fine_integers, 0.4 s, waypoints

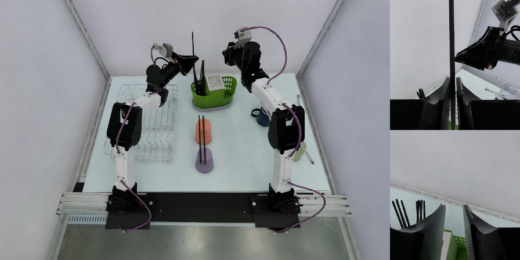R 612 -114 295, 92 38 -7, 38 -92 -10, 23. L 546 33 321, 57 -73 37, -82 -53 23, 6. Camera -188 7 960, 50 3 -86, 1 -100 -2
61249,-11420,29546,-20565,-3062,-18861,2346,54612,3251,32081,13098,-4467,17158,596

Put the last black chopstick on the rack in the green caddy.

61246,-11415,29539,-20578,-3074,-18853,2304,54274,2659,29886,12482,-4924,17580,0
